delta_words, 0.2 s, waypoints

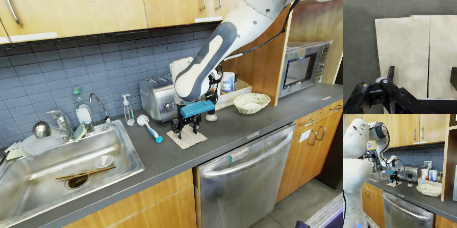R 27 435 661, -1 100 -2, -90 -1 -44, 78. Camera 439, -5 43 90, 99 11 0

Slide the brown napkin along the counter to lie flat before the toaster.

R right 4 up 13 away 23 tipaway 1 tipright 1 open 1
